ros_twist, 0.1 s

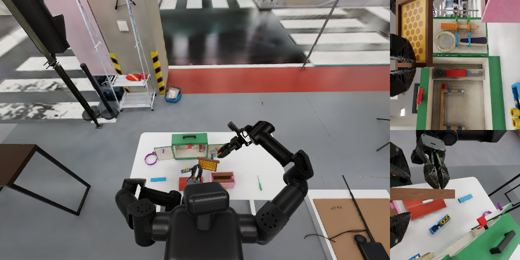R 446 -102 287, -22 74 -64, 84 -19 -50, 55. L 403 26 216, 97 -20 -10, 20 98 -1, 8. Camera -114 14 1263, 62 3 -79, 2 -100 -2

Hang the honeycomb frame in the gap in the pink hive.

right_twist: {linear: {x: 0.000, y: 0.000, z: 0.000}, angular: {x: 0.00, y: 0.00, z: 0.00}}
right_gripper: {position: 0.054}
left_twist: {linear: {x: 0.001, y: -0.023, z: 0.000}, angular: {x: 0.00, y: 0.00, z: 0.00}}
left_gripper: {position: 0.000}
